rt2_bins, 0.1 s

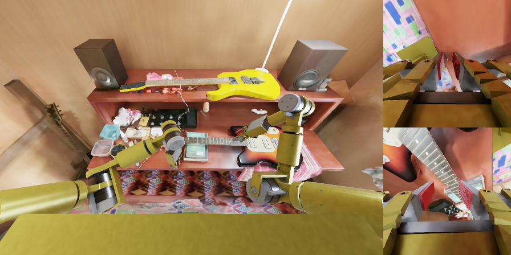R 528 -262 147, 29 41 -86, -82 57 0, 48. L 408 90 16, 0 0 -100, 92 -40 0, 18. Base. Head 0 49. Camera 62 0 754, 66 0 -75, 0 -100 0

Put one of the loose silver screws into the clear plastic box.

0 128 128 128 128 128 128 107 129 128 128 128 128 128 214 128 128 128 128 128
